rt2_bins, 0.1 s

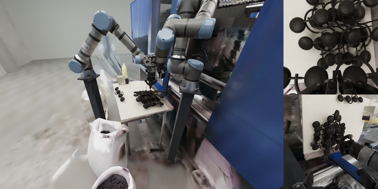R -164 -236 474, 64 14 -76, 60 52 61, 88. L 64 -152 227, -3 3 -100, 40 -92 -4, 6. Camera -892 -316 745, 82 22 -53, 26 -97 0

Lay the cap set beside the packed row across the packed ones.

0 128 128 128 128 128 128 0 128 128 128 128 128 128 255
